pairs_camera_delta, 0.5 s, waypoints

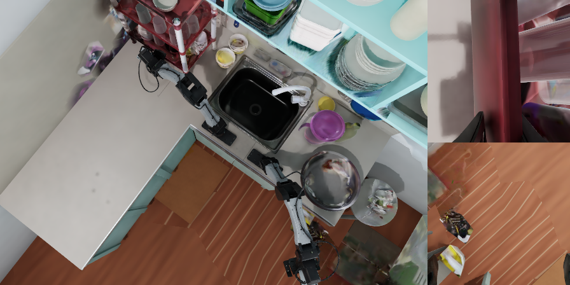R 393 580 1383, 11 62 78, -98 21 -3, 98. L -302 -491 1671, -4 -64 77, 46 -70 -55, 24. Camera 1656, 0 -18 -98

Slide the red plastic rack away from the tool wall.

R: position x=+0 y=+0 z=+0 rotation rx=+0.0 ry=+0.0 rz=-0.1 grip=+1 | L: position x=-54 y=+67 z=-14 rotation rx=-0.3 ry=-0.1 rz=-6.1 grip=-24
